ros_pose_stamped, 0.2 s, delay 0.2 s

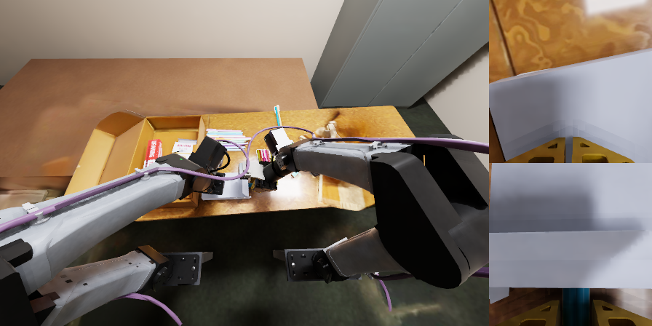R 248 -41 21, -6 54 -84, 100 2 -6, 14. L 246 99 42, 27 -6 -96, -18 -98 1, 0. Camera 53 2 565, 46 -2 -89, -3 -100 1
right_pose: {position: {x: 0.2485, y: -0.0408, z: 0.0210}, orientation: {x: -0.679, y: -0.678, z: -0.176, w: 0.220}}
right_gripper: {position: 0.0144}
left_pose: {position: {x: 0.2456, y: 0.0990, z: 0.0416}, orientation: {x: 0.986, y: -0.087, z: 0.138, w: 0.019}}
left_gripper: {position: 0.0000}

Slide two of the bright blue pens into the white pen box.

right_pose: {position: {x: 0.2606, y: -0.0365, z: 0.0201}, orientation: {x: -0.675, y: -0.680, z: -0.197, w: 0.210}}
right_gripper: {position: 0.0102}
left_pose: {position: {x: 0.2381, y: 0.1038, z: 0.0307}, orientation: {x: 0.989, y: -0.088, z: 0.120, w: 0.011}}
